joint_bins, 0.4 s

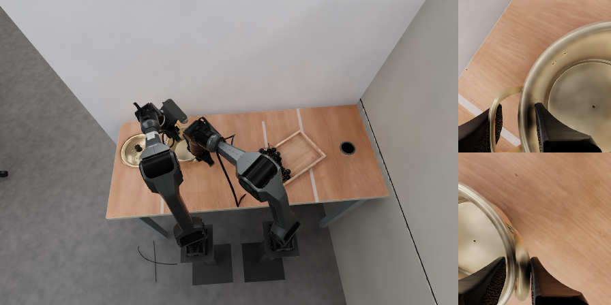R joints 44 111 -87 -1 64 95, 296 134 95, 11 8 -99, -76 -64 -13, 23. L joints 17 111 -86 -18 57 79, 426 241 80, 29 -19 -94, -78 -62 -12, 32. Camera -161 18 995, 46 0 -89, -4 -100 -2

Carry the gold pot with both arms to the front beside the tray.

116 103 161 141 122 53 33 127 81 189 145 100 64 35
